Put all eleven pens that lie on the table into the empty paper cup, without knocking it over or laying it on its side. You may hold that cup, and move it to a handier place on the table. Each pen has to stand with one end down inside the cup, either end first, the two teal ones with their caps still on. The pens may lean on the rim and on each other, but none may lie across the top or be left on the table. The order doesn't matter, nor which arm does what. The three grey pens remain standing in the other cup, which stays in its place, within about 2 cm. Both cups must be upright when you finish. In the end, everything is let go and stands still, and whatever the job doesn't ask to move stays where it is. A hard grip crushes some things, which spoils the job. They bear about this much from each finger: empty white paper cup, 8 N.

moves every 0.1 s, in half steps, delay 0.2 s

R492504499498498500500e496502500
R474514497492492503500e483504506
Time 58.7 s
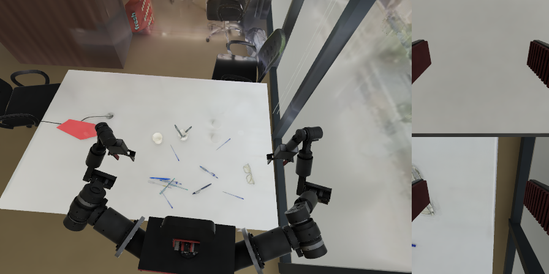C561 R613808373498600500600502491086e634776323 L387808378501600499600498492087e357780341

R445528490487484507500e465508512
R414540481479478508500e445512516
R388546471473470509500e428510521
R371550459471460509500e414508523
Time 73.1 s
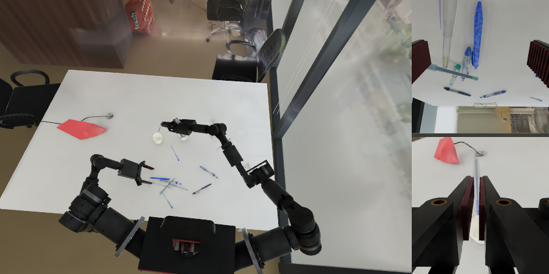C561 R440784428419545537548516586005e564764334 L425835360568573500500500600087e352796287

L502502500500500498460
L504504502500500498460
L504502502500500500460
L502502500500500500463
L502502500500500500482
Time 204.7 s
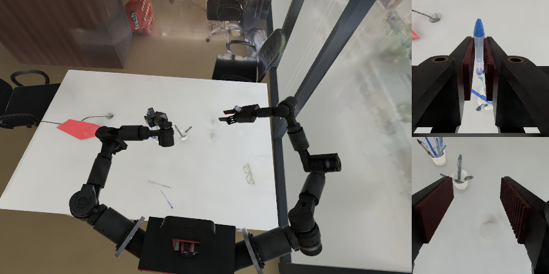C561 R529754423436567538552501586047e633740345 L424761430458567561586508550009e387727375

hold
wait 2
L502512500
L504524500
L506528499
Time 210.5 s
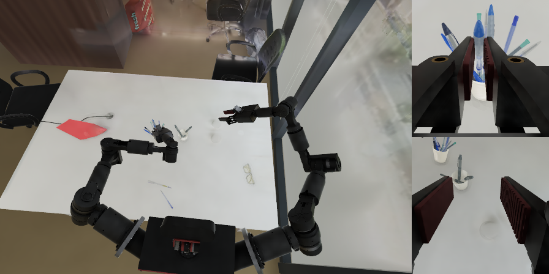C561 R529754423436567538552501586047e633740345 L425804431459566563587508549009e384747370

L502502496
L504502496
L504500496
L504500496
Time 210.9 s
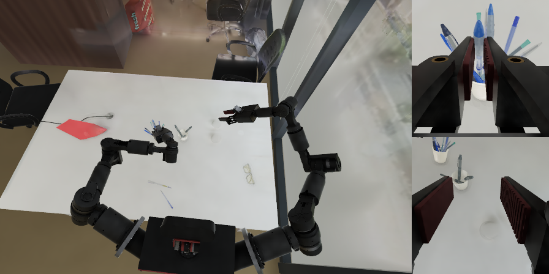C561 R529754423436567538552501586047e633740345 L425804431458566563587508549009e385747370

L504500496
L502500496
L504500496
L504500496
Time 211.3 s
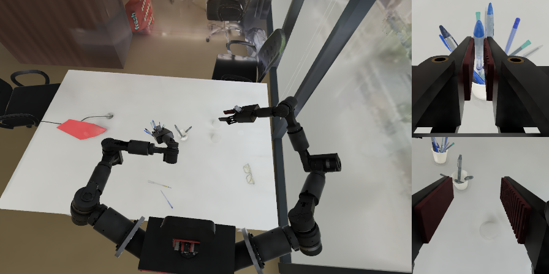C561 R529754423436567538552501586047e633740345 L426804430458566563587508549009e385748370

L504502496
L504502496
L502500496
L504500496
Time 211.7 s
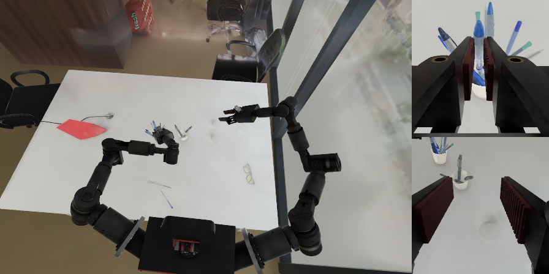C561 R529754423436567538552501586047e633740345 L426804429458566563587508549009e386748369

L504500496
L502500496
L502500496
L504500496
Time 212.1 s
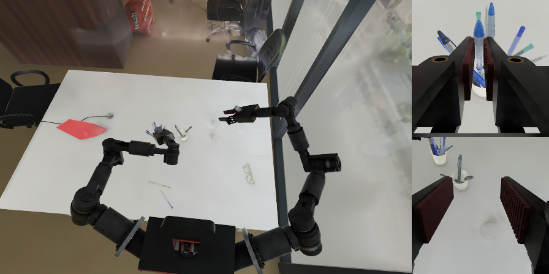C561 R529754423436567538552501586047e633740345 L427804428458566563587508549009e386748369

L504500496
L502500496
L502502498
L502504500
